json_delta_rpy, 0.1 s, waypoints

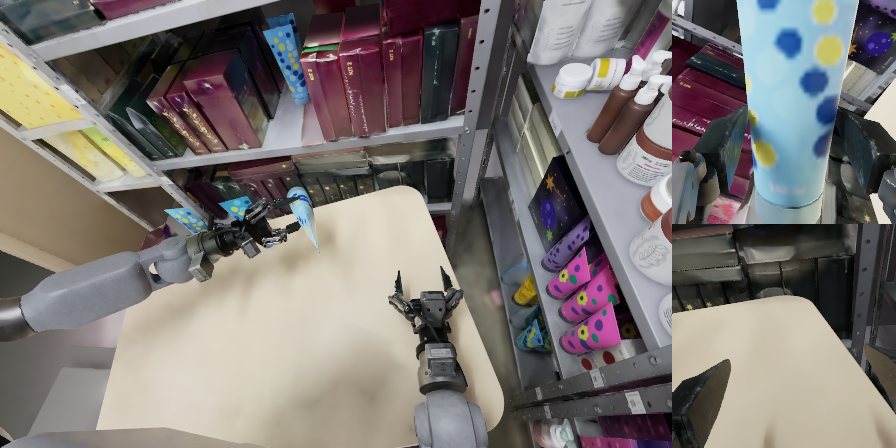R 424 -209 88, 95 14 -26, 15 -99 1, 88. L 496 42 225, 43 -90 2, -33 -18 -93, 57. Camera 148 -206 728, 51 27 -82, 14 -96 -23

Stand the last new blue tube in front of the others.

{"left": {"position": {"x": 21.3, "y": 7.2, "z": 8.4}, "rotation": {"roll": -6.5, "pitch": 3.2, "yaw": 5.3}, "grip": 0.18}}
